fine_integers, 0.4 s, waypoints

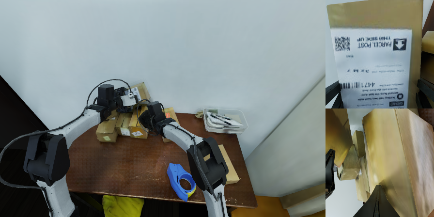R 477 78 145, 54 63 -56, -15 -58 -80, 0. L 564 152 224, 84 -35 -41, -52 -33 -79, 86. Camera -51 -66 791, 69 3 -72, 6 -100 1
47658,7812,14488,-21632,4846,-5551,0,56438,15237,22426,-17879,15646,-14604,8585

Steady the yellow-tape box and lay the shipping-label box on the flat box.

47261,7569,13440,-21906,4970,-5308,0,55891,15078,27311,-17298,15309,-15153,4556
